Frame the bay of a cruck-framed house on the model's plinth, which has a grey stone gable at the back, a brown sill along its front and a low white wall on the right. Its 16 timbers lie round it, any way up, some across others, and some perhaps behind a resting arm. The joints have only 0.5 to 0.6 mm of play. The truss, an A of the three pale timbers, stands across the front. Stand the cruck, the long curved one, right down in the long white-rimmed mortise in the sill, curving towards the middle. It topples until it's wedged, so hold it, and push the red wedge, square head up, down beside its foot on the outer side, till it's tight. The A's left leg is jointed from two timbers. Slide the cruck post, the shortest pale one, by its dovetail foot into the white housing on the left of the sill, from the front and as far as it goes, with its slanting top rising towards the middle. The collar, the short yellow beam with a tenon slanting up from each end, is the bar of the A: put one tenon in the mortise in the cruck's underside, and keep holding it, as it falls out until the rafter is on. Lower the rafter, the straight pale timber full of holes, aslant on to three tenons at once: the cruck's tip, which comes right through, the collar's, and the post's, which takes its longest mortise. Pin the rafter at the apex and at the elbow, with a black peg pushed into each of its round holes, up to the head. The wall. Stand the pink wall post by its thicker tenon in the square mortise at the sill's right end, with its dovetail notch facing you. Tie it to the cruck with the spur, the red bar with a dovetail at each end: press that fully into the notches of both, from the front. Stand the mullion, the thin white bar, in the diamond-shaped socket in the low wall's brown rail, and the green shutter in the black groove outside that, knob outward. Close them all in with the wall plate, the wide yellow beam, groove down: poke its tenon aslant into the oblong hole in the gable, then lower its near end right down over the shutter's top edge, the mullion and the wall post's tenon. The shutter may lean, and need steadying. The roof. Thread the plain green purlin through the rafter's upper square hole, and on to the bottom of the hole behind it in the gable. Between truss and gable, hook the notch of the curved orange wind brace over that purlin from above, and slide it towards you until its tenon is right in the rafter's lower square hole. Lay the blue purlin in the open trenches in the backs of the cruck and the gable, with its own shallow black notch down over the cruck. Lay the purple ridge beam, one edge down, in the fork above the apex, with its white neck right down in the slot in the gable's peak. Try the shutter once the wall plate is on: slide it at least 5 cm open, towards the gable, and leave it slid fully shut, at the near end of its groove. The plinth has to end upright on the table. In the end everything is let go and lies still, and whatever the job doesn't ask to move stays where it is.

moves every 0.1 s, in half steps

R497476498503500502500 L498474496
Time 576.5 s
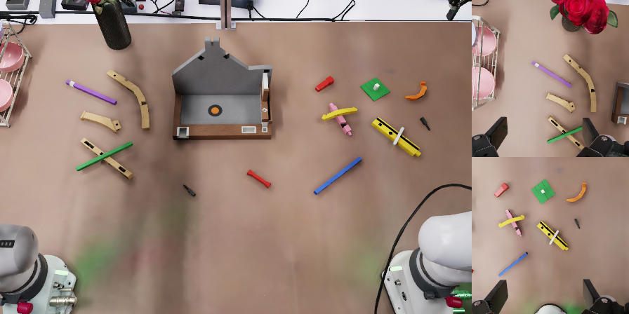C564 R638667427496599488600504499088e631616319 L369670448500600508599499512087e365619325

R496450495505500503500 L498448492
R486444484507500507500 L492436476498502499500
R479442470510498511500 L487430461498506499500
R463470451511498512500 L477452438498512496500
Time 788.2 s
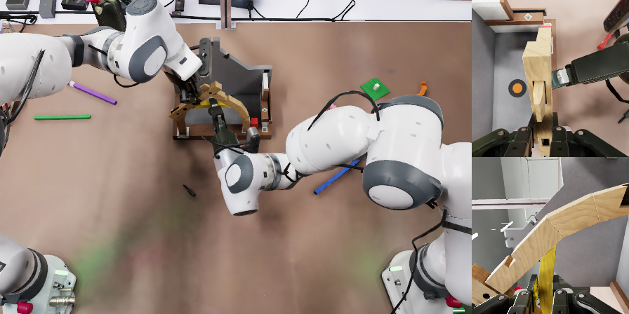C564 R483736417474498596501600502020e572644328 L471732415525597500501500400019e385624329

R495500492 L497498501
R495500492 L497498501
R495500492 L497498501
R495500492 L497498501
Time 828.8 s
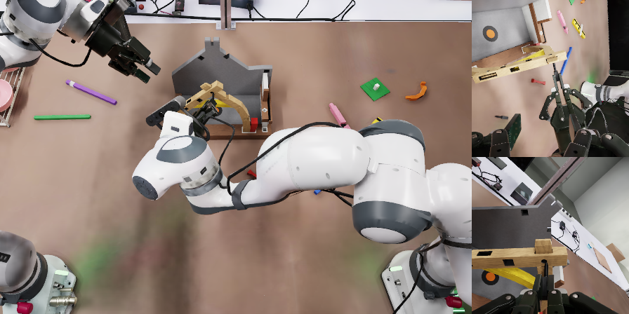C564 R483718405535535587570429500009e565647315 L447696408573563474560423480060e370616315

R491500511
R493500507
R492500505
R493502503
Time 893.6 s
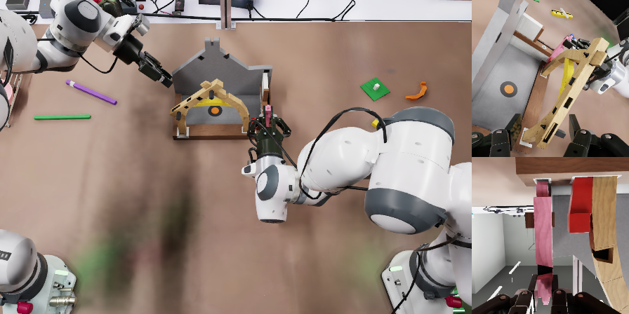C564 R524745418499499600400501499018e571641317 L452728428573563474519445419059e376630343

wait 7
R503500499
hold
R503502499
R503504499
R503508499
R501510498
R501514498
R503516499
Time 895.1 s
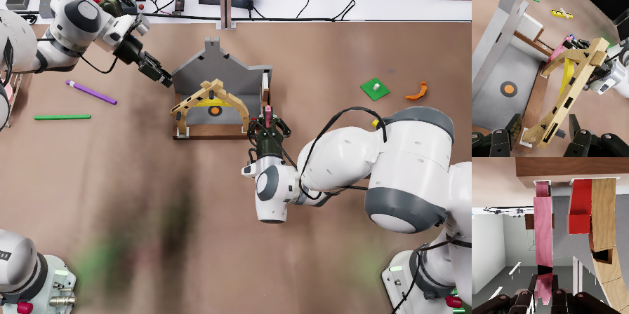C564 R524746417499499600400501499018e571641318 L452728428573563474519445419059e376630343

R503514499
R502512501
R500512500
R500510500
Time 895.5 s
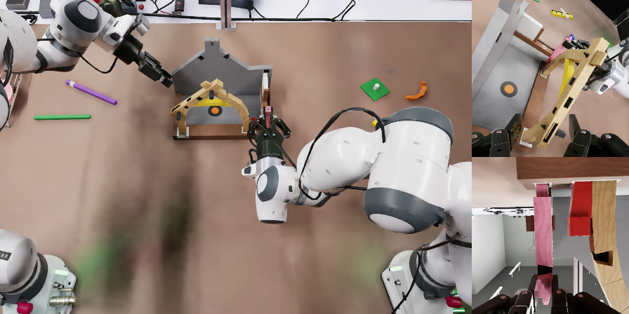C564 R524746417499499600400501500018e571641318 L452728428573563474519445419059e376630343

R500510500
R500508500
R500506500
R503504499
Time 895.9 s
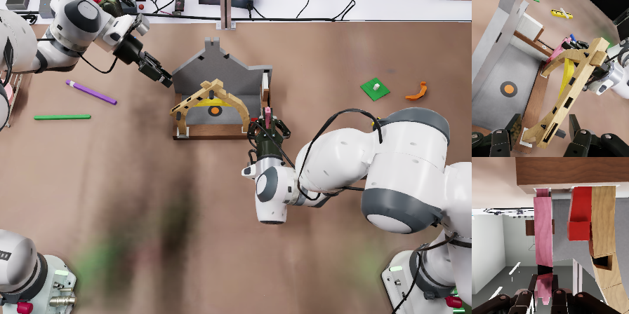C564 R524748418499499600400501499018e570642318 L452728428573563474519445419059e376630343

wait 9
R503500499
R503502499
R503504499
R503508499
R502510501
R502514501
R502518501
R502520501
R502520501
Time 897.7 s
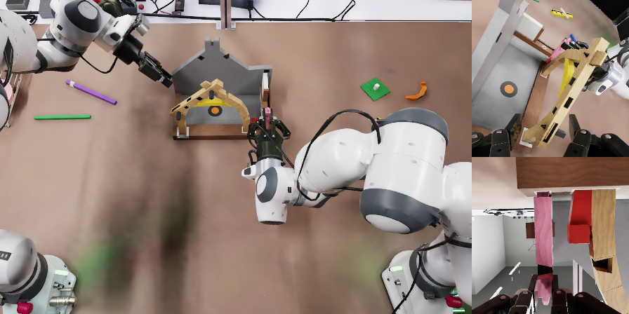C564 R524748417499499600400501499018e570642318 L452728428573563474519445419059e376630343

R502518501
R502516501
R502514501
R502512501
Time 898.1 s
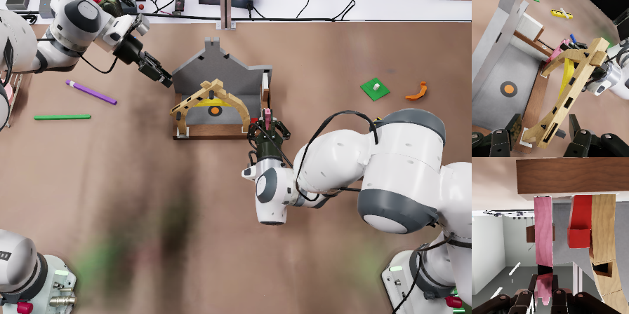C564 R524750418499499600400501499018e569643318 L452728428573563474519445419059e376630343

R502508501
R500508500
R502508501
R502508501
R501508498
R501508498
R501508498
R501508498
R501508498
R501508498
R501504498
R501502498
